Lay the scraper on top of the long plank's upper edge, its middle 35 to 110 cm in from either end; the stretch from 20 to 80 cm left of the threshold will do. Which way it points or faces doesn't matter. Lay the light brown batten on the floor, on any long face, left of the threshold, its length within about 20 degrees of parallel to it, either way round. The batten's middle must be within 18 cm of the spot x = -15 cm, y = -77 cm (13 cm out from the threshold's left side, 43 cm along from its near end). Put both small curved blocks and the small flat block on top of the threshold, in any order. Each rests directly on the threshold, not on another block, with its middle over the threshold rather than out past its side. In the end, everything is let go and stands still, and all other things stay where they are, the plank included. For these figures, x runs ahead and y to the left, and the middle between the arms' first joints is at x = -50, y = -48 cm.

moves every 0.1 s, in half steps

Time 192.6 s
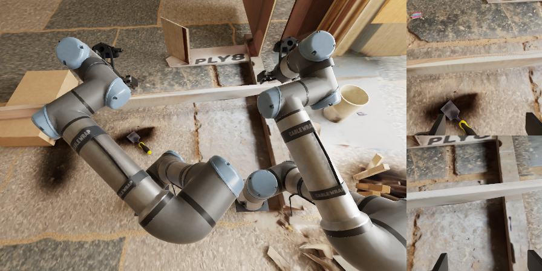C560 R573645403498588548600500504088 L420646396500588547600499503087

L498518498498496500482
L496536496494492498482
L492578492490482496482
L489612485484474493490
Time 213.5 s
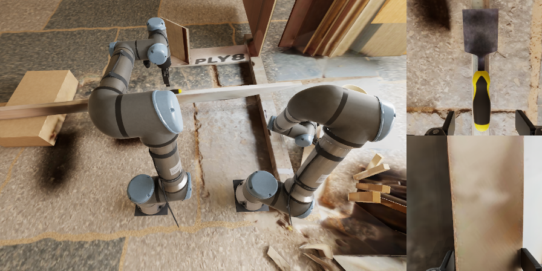C560 R668760379543588481581453465071 L453691449500600500489500599070

R500500502500500500460
R500500502500500500460
R500500502500500500460
R494482502500500500460
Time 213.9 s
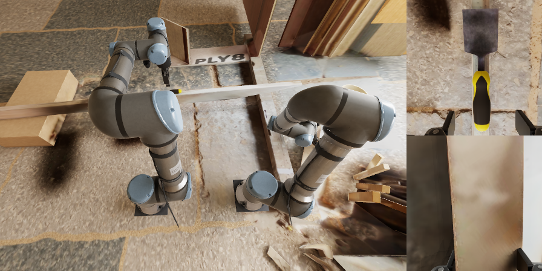C560 R668760379543588481581453465065 L453691449500600500489500599070

R488464503
R474424505
R462386508
R431358511502496500490
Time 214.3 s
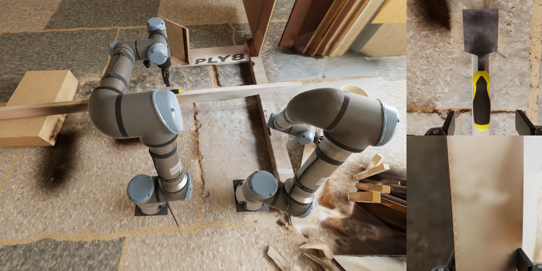C560 R665753380543588480581453465065 L453691449500600500489500599070

R405340516502494500490
R365364520502488500490
R331394524500482500490
R305432527500476500490
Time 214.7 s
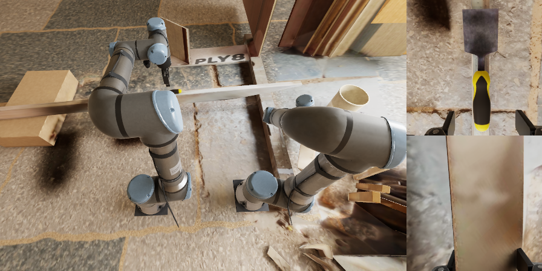C560 R654737382544588482582453468065 L453691449500600500489500599070

R288462528500470500490
R280480530500468500490
R276490530500468500490
R274496530500466500490
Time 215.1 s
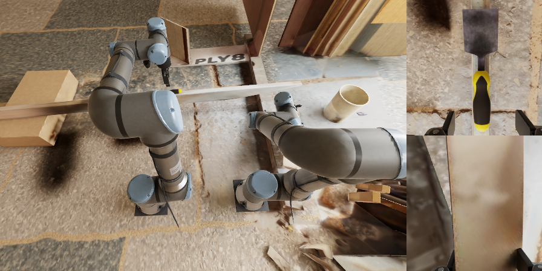C560 R625733386546588488586453479065 L453691449500600500489500599070

R274498530500466500490
R274502530500466500490
R272504530500468500490
R282532528502468500490
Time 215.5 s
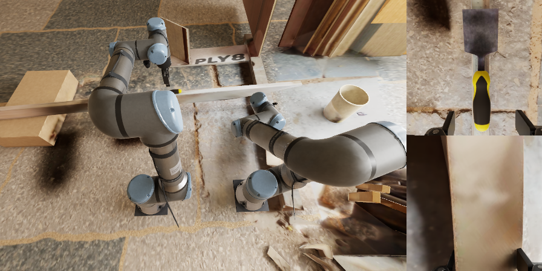C560 R598733390547588495588453492065 L453691449500600500489500599070

R291560526502470500490
R333596520500476500490
R371624516500482500490
R416618508500488500490
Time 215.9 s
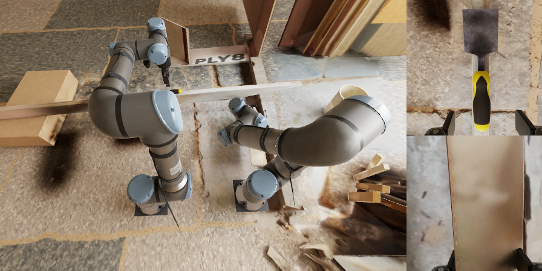C560 R576743394547588500588453501065 L453691449500600500489500599070

R450606504500492500490
R474574501
R488546499
R494524500
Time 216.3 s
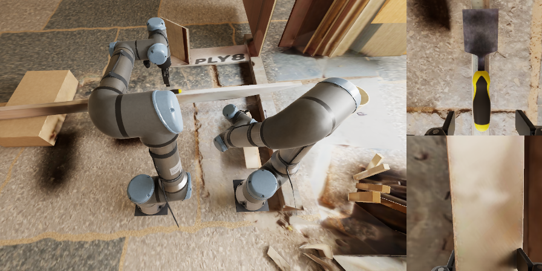C560 R572753394547588501588453503065 L453691449500600500489500599070

R496512500
R498506500
hold
hold
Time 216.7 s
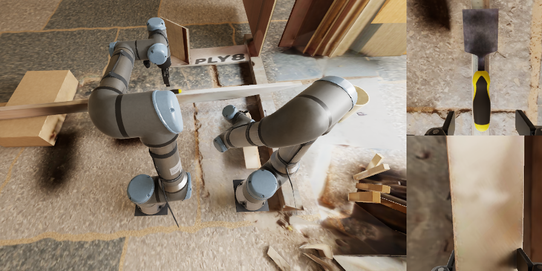C560 R572754394547588501588453503065 L453691449500600500489500599070

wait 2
R498512500
R498524500
R498530500
R500536500
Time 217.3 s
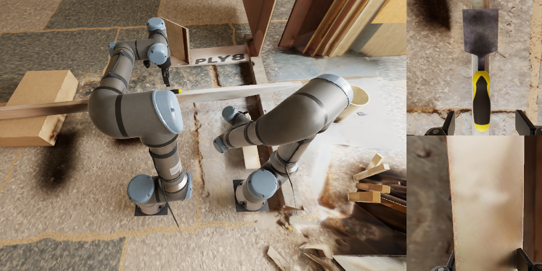C560 R572755394547588501588453503065 L453691449500600500489500599070

R500530500
R500526500
R500516500
R500510500
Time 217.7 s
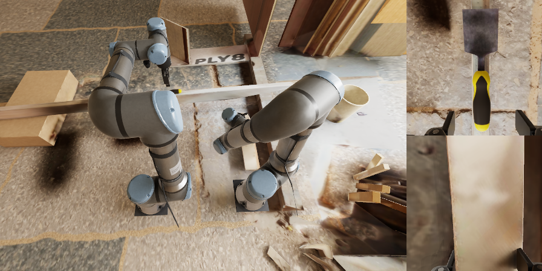C560 R572759394547588501588453503065 L453691449500600500489500599070

R500504500
hold
hold
hold
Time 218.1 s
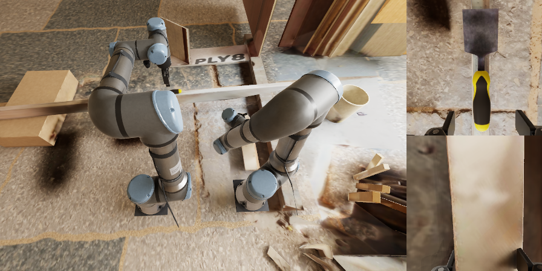C560 R572760394547588501588453503065 L453691449500600500489500599070

R500500500500500500522
R500500500500502500522
R500500500500502500522
R500500500500500500522
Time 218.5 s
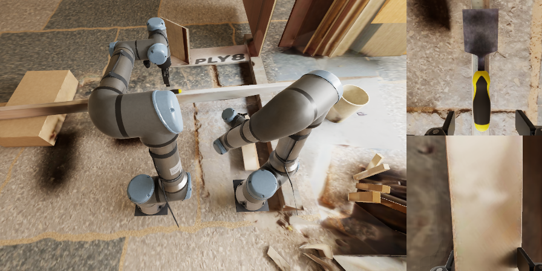C560 R572760394547588501588453503075 L453691449500600500489500599070

R500500500500500500520
R500500500500500500505
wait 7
R490484500
R482466499
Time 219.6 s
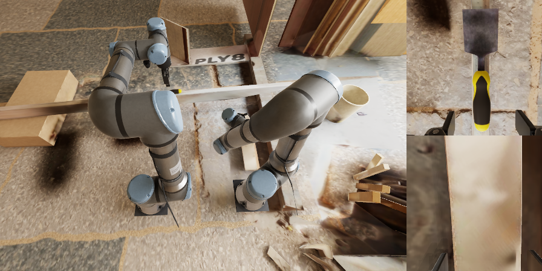C560 R571759394547588501588453503087 L453691449500600500489500599070

R462426498
R444392499
R447352486498492502460
R455322470498486504460
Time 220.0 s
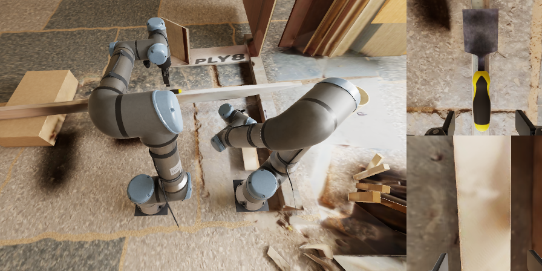C560 R566748393547588501588453504087 L453691449500600500489500599070

R515338443494474508460
R570362419491462512490
R625410402489454514467
R663452391487450513481
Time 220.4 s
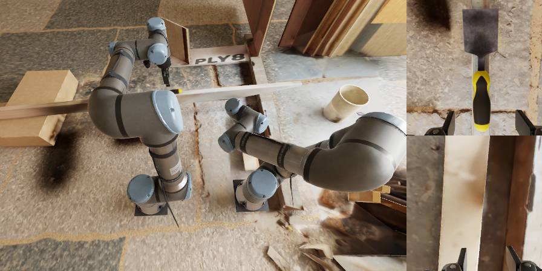C560 R572730385543590504588457518048 L453691449500600500489500599070

R683482386487448513495
R692500383487446513500
R692508377487446513500
R690512371487446513500
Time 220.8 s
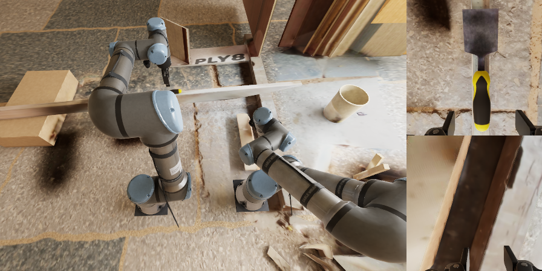C560 R595729371536593508585464539043 L453691449500600500489500599070

R683514360487446513500
R677514352487446513500
R662512335487446513500
R651512319487444513500
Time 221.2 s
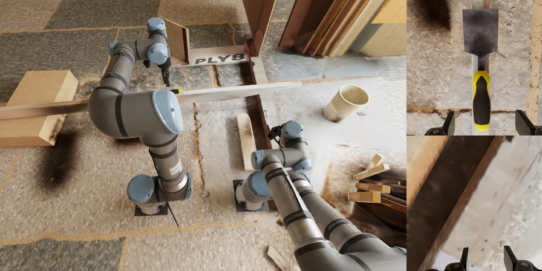C560 R614731356529595509577471558043 L453691449500600500489500599070

R632512296487442513500
R615512275485440513500
R595514254485438513500
R578514239485434515500
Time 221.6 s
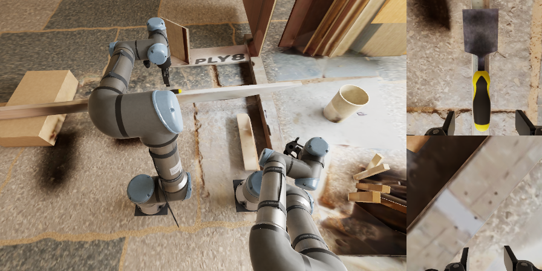C560 R627732336522597509565479573043 L453691449500600500489500599070

R563514225485434515500
R551512216487432515500
R540512206487430517500
R530512199487430517500
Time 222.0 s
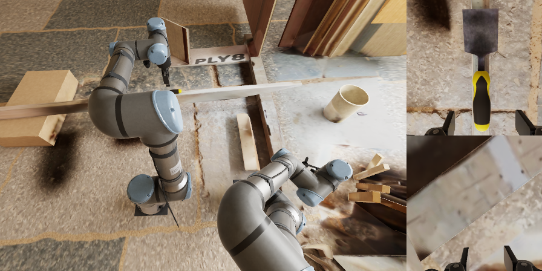C560 R633733315516598507552485584043 L453691449500600500489500599070

R522514191487428517500
R514514186487428517500
R509522184487428517500
R505530184485430517500
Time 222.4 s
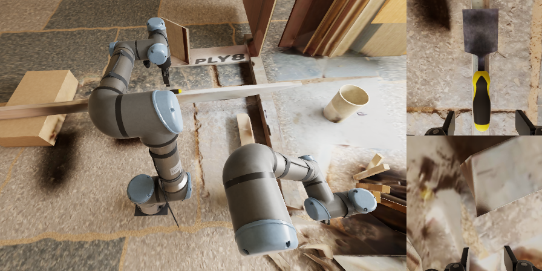C560 R636734284508600505530493595043 L453691449500600500489500599070

R501560220487438515500
R497592260489448514500
R494600326492462510500
R495596390496476508500
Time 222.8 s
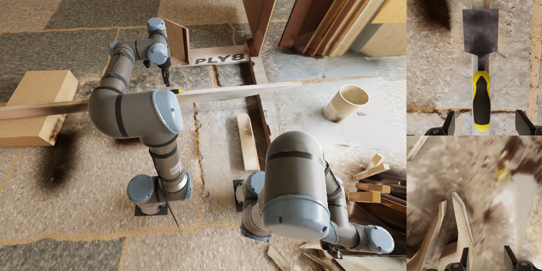C560 R637741258502600501509499600043 L453691449500600500489500599070

R495570440498488504500
R497544468500494502500
R499524484
R500510492
